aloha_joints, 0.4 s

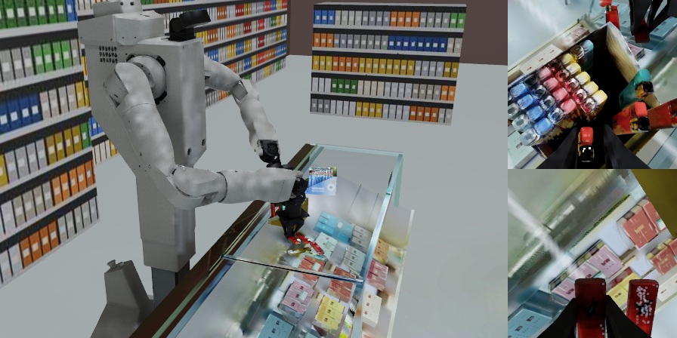R joints -48 -31 78 87 26 -6 77, 507 -19 21, -11 10 -99, 67 74 0, 23. L joints 26 67 -70 -118 58 20 -11, 440 158 81, 52 -51 -68, -69 -72 1, 21. Camera 962 -1655 891, -32 88 -34, 94 34 0
[0.459, 1.170, -1.214, -2.062, 1.005, 0.347, -0.187, 0.23, -0.842, -0.533, 1.353, 1.516, 0.447, -0.104, 1.344, 0.25]

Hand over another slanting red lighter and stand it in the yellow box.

[0.485, 1.233, -1.173, -2.154, 1.071, 0.405, -0.211, 0.35, -0.910, -0.566, 1.409, 1.649, 0.577, -0.096, 1.378, 0.20]
